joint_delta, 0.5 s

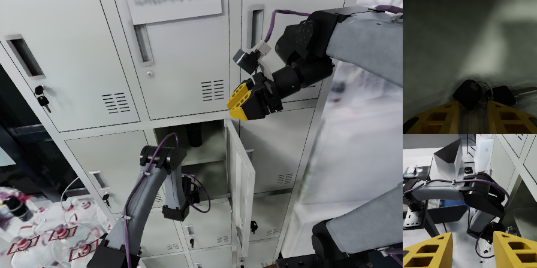R joints 5 74 84 -79 -64 -68, 216 -63 547, 8 91 -41, 100 -8 2, 30. L joints -20 164 59 72 -6 -5, 447 86 19, 82 -19 -54, -21 -98 2, 20. Camera -140 22 727, 83 -2 -56, -9 -99 -10

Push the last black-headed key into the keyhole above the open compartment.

R500500500500500500499 L498502501489500503499
